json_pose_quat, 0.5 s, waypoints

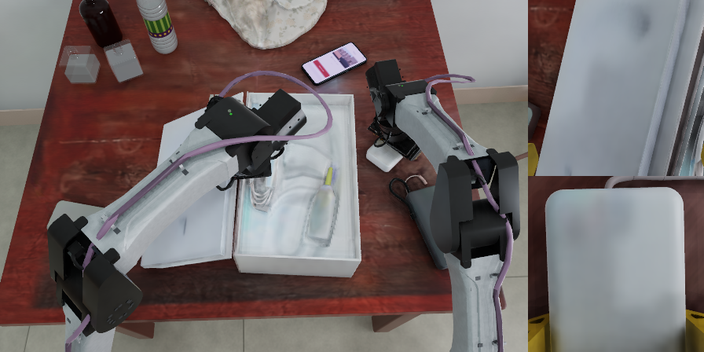R 514 -271 23, 26 -33 -91, -70 -71 6, 62. L 373 99 184, 41 37 -83, 24 -93 -29, 94. Camera 13 -15 846, 45 5 -89, 2 -100 -4
{"right": {"position": [0.514, -0.271, 0.023], "rotation": [0.105, 0.906, -0.366, 0.184], "gripper": 0.062}, "left": {"position": [0.373, 0.099, 0.184], "rotation": [0.172, -0.954, -0.085, -0.231], "gripper": 0.094}}

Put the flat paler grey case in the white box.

{"right": {"position": [0.517, -0.257, 0.199], "rotation": [0.122, 0.880, -0.342, 0.307], "gripper": 0.021}, "left": {"position": [0.338, 0.233, 0.199], "rotation": [0.160, -0.892, -0.373, -0.199]}}
